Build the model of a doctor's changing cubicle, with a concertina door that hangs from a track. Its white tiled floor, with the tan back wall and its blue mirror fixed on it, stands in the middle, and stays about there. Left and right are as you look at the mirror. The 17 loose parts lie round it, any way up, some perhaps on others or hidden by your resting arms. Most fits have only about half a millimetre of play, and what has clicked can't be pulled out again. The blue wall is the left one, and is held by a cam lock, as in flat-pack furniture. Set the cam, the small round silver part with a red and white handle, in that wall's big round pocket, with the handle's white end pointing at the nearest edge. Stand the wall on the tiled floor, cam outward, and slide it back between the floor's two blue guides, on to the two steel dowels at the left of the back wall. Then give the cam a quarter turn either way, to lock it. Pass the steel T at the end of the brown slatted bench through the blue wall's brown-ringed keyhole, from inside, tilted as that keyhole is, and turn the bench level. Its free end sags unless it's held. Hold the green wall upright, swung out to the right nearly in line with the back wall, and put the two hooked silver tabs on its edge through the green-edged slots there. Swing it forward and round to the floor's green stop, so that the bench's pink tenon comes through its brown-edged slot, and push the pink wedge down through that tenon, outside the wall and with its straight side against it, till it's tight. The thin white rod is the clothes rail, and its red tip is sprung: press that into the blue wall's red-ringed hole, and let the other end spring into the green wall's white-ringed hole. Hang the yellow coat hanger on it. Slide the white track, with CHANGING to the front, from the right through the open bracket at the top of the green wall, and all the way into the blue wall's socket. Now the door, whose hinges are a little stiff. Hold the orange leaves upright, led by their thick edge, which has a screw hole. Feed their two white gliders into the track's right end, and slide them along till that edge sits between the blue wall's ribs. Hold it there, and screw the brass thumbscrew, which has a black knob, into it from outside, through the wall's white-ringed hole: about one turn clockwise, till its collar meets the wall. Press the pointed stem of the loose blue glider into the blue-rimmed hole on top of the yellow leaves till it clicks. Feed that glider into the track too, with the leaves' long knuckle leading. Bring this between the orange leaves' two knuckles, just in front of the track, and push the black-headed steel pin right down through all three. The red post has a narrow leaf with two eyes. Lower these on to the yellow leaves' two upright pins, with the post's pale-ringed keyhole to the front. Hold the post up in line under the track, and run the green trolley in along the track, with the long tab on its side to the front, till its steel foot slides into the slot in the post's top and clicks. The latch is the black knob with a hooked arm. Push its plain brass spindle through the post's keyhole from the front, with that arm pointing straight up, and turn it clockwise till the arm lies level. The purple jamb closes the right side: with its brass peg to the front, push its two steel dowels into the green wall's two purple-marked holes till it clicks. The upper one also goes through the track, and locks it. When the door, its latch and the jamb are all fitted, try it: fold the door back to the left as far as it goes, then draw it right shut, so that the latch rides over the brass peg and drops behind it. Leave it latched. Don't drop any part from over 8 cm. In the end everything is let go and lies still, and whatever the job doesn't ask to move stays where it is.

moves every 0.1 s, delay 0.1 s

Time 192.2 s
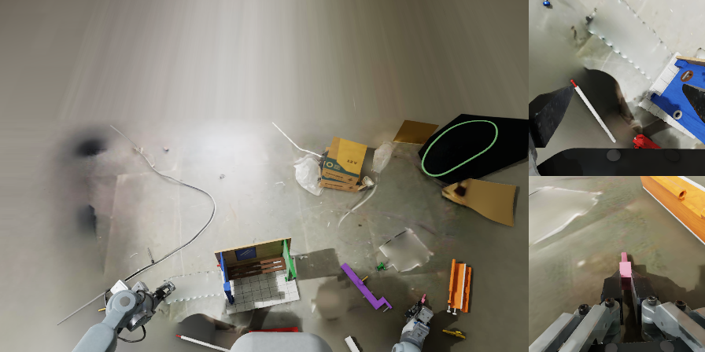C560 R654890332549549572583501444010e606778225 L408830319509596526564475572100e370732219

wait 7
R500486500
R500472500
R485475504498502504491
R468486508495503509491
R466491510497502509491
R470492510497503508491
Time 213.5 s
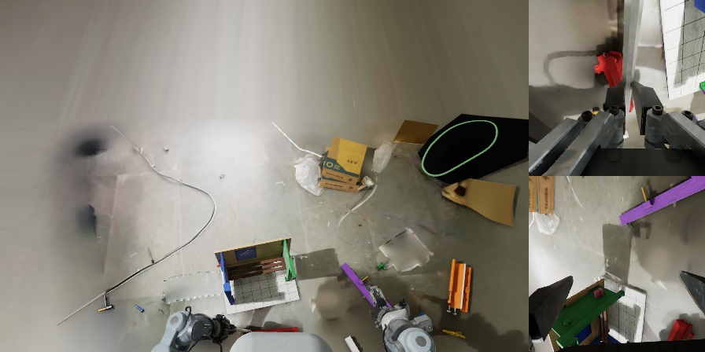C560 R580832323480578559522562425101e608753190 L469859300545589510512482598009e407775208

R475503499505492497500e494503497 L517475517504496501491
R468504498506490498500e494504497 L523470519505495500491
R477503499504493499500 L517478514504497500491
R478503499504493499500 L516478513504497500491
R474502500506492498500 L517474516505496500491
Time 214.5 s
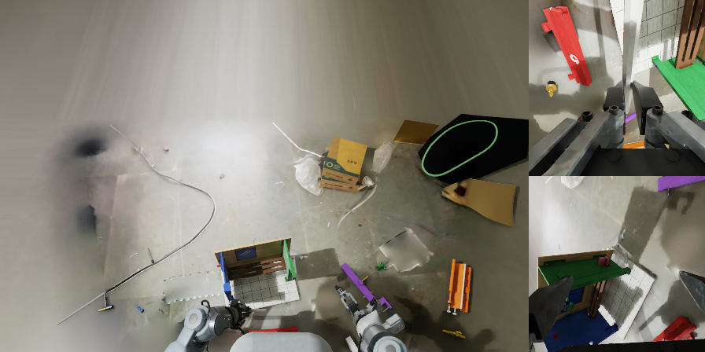C560 R557833324469568567546572448101e607755190 L484837315541587528499470595009e412781213

R480504498504493498500 L515477512504497499491
R477504498505492498500 L516478515504498498491
R471504498507490497500 L516477520505497498491e507509516
R472504497506491498500 L517477521506497498491e508509515
R470505498507490498500 L516480522506498498491
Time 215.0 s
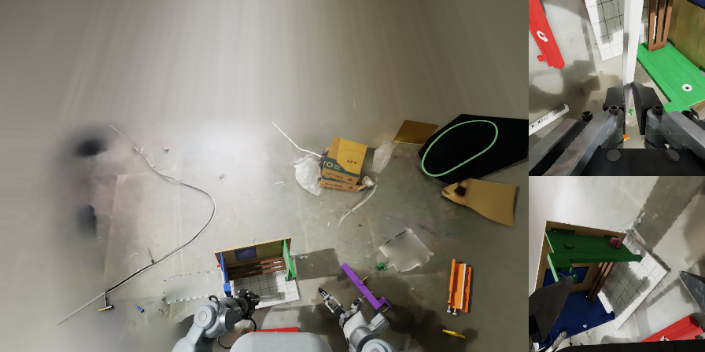C560 R543834324461562568557574465101e608758193 L491826323540584537493463592009e417785219

R466505499509488496500 L518482526505498497491
R473505498506490497500 L513486522504498497491
R473504497506490498500 L513491523504498497491
R469504498508489497500 L515494529504497496491
R472505497506491498500 L514495526503498497491
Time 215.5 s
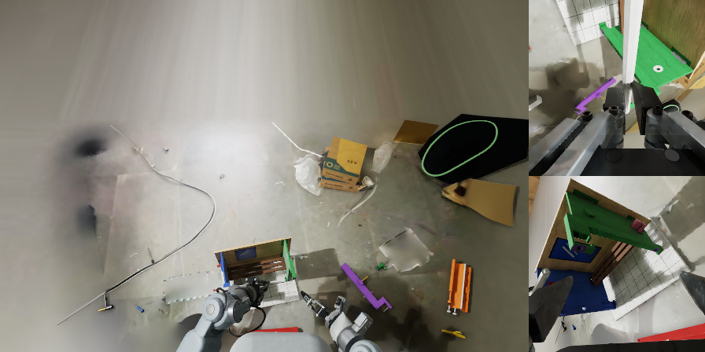C560 R528835324452555568566574488101e608762198 L499820335544578545487456589009e423790226

R472504498507490498500 L513499526503499496491
R468504499509488497500 L514501530503498495491
R474504498506491498500 L509502525502498496491
R473504498507491498500 L507505525502498495491
R467504498509489497500 L506509530503498493491e500502512
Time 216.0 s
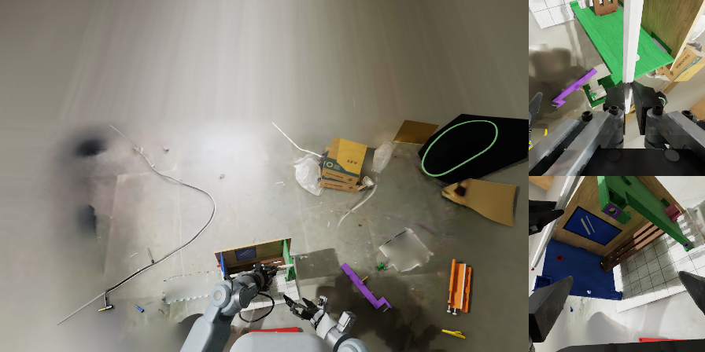C560 R514835325442548566570571510101e607768205 L506821347549572549481454587009e430793233

R473505498507491498500 L504510523502498494491e493500512
R473504498507491498500 L493515518502497496491
R468504498509488496500 L491519516502497494491
R473503498507491498500 L489518512501497495491e491497497
R476503498506492498500 L493510504e485496502
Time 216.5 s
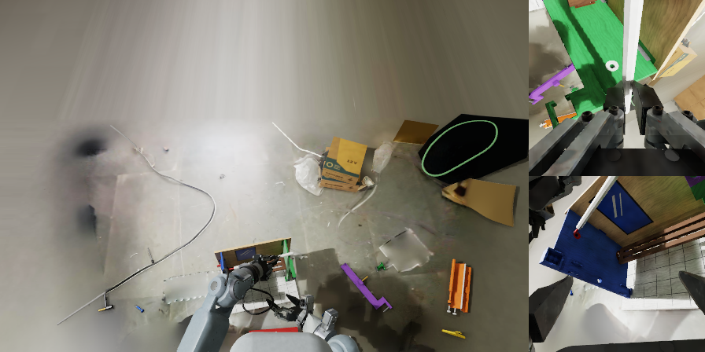C560 R499836325433542562570564532101e605773212 L505827357554564554472454584009e429793235

R474505497507490497500 L497503500
R474503498507491498500 L501499500
R485503498504495499500
R488503497503496499500 Le490497505
R487503498504495498500 Le488497505
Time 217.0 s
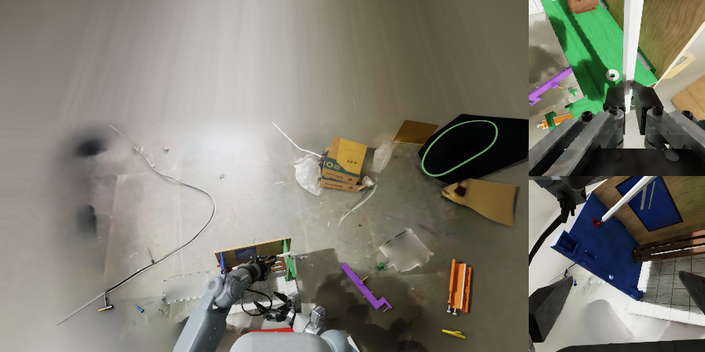C560 R490837324428539557567558546101e603777217 L505828357554564554471454584009e426792235

R487502498503495499500
R489502499503496499500
R491503499503497499500
R492502498502497499500
R492502498502497499500 Le493498504
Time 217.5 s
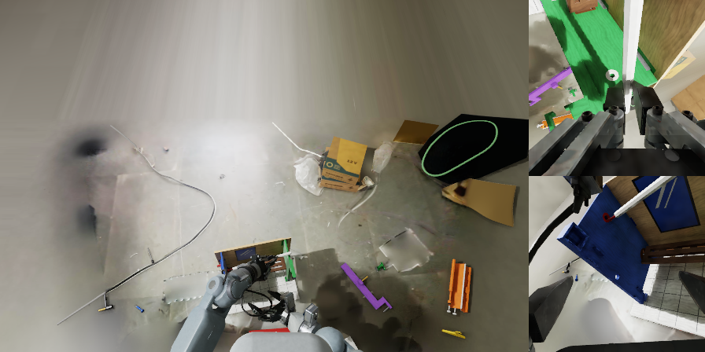C560 R484837324425537554565554554101e601779221 L504828357554565554472454584009e423791236

R492502498502497499500 Le492498504
R493503498501497499500
R497502498
R499502498
R500502498
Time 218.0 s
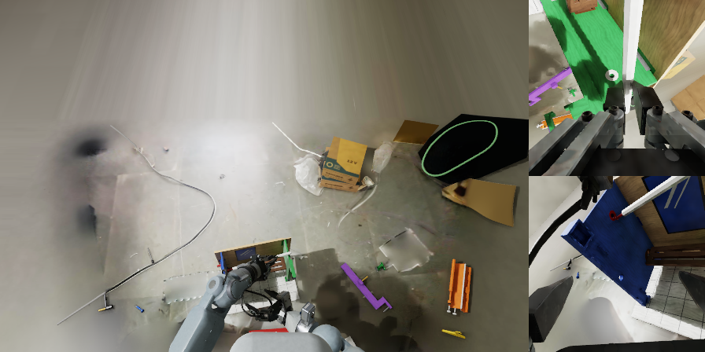C560 R482837324423537553564552557101e601780223 L504828357554565554472454584009e421791237

R500502498
R500502498
R500502498
R499502498
R500502498
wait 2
L498499503500500501491
L496498505501500502491
L497499503
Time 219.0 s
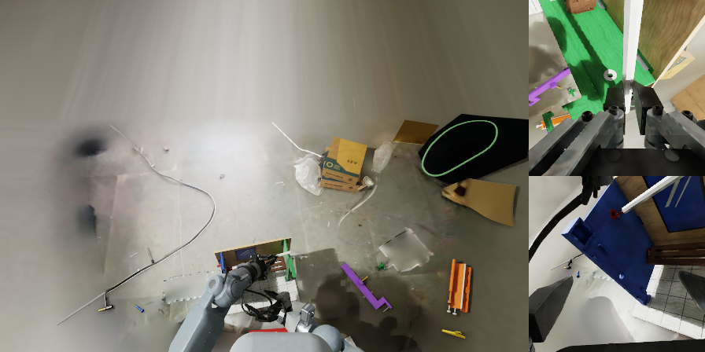C560 R482837324423537552564552557101e601780223 L504827358553565555472453584009e421791238

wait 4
L497501499
L494502498
L492502498
L492502498
L495501499
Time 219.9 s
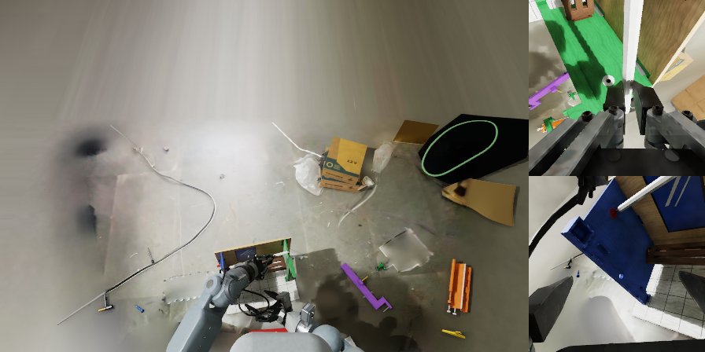C560 R482837324423537552564552557101e601780223 L501828358553565555473452583009e420790237

L495501499
L493502499
L494502499
L497502500
hold
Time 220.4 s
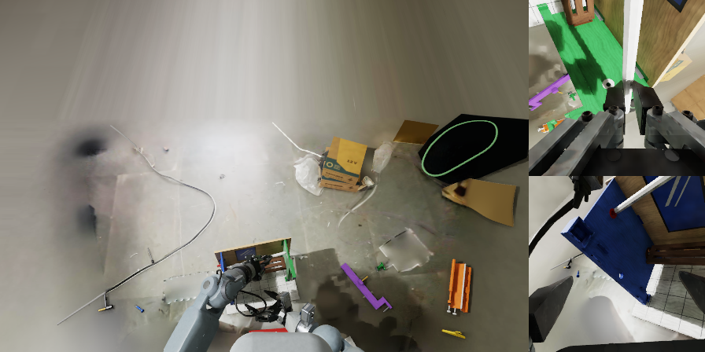C560 R482837324423537552564552557101e601780223 L499828357553565555473452583009e418790237

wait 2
L499507500498500504491
L498513500497500508491
L501509500499501505491
L502508500499501504491
L499511501498500506491
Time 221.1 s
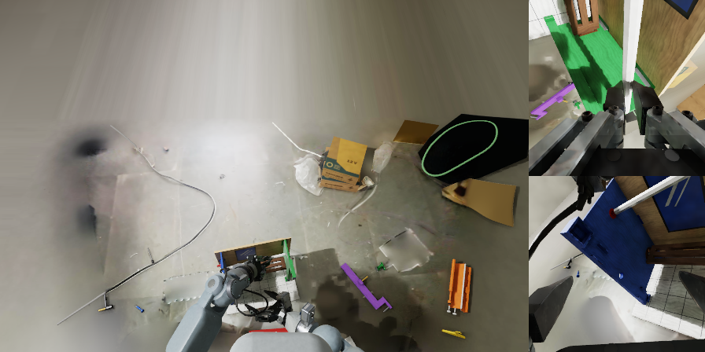C560 R482837324423537552564552557101e601780223 L499832357548570553477452584009e419790239

L500510501498500506491
L501506500499500504491
L501506500499500503491e507503501
L500507500499500504491e508503502
L500508501499500504491
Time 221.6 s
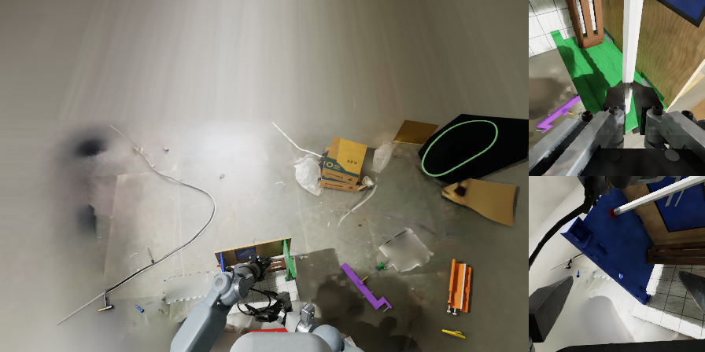C560 R482837324423537552564552557101e601780223 L500836357542574552481452585009e420791242

L500508500499500505491
L500506500499500503491
L500502500
Le505502499
Le505502499
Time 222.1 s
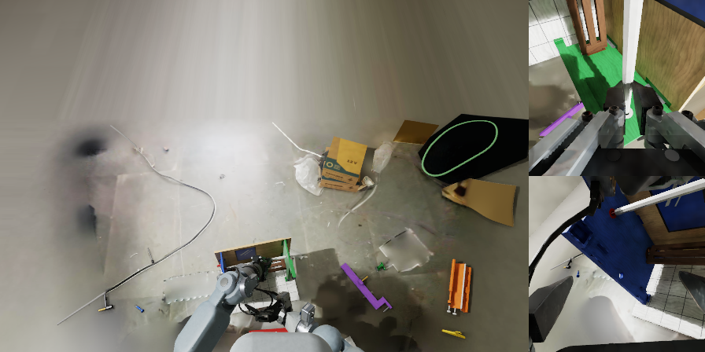C560 R482837324423537552564552557101e601780223 L500838357539577551483452586009e422791243

hold
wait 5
L502501501
L504501502500499500491
L506500502
L507500502
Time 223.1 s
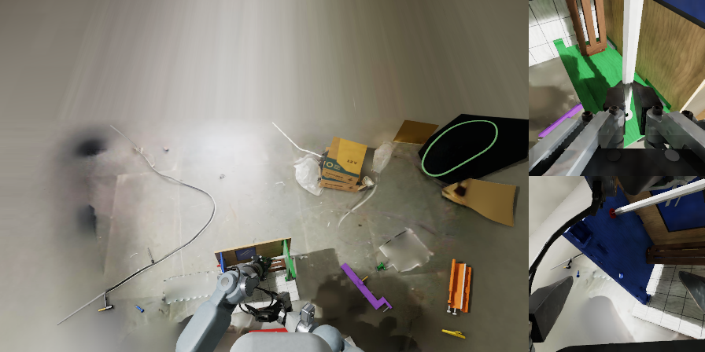C560 R482837324423537552564552557101e601780223 L500838358539577551482452586009e423792243

L505499501
L503499500
L503499500
L503499500
L503499500
L503499500
L503499500
L503499500
L503499499
L503499499
L503499500
L503499500
L503499499
L500499499
L498499498
L498498498
L499497497500501499491
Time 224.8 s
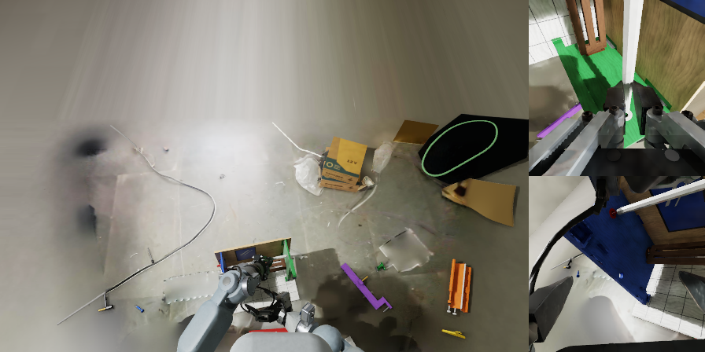C560 R482837324423537552564552557101e601780223 L501838358538577551482452586009e424792244

L499497498
L498498499
L498499500
L498499500
L498499500
L498499500
L498499500
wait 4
L498500500
L497500499
L499500500
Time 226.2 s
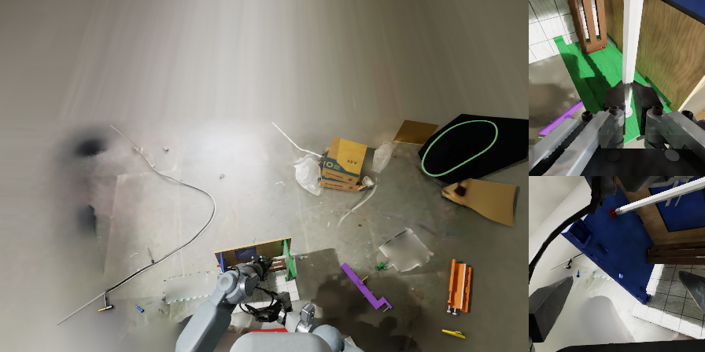C560 R482837324423537552564552557101e601780223 L500837357539577551482452586009e423792243

L502500502
L505501502
L506501502e508503500
L503501501e507502499
hold
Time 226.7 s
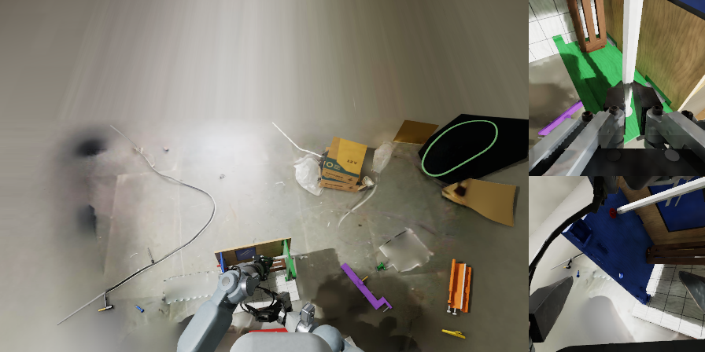C560 R482837324423537552564552557101e601780223 L501838358539577551483452586009e424792243

hold
hold
L500500501
hold
hold
L500499500
hold
L500500499
hold
L501501500
hold
L500501501
hold
L500500501
hold
L501500500
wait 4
L500500500
L499500500
L501500500
L504501501
L503501501
hold
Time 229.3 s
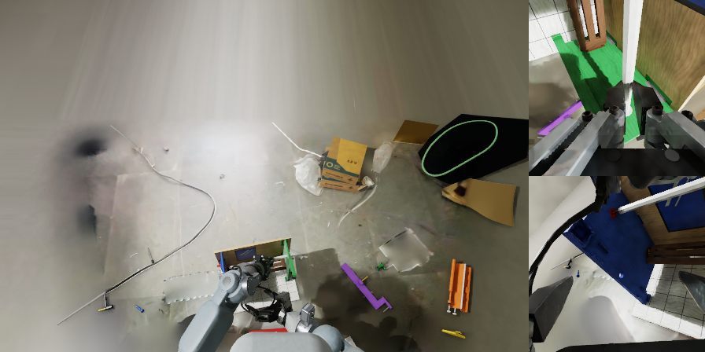C560 R482837324423537552564552557101e601780223 L502838358539577551482452586009e425792243

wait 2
L501500500500499500521
L501500500500499500521
L501500500500500500518
L499501499500500500506
hold
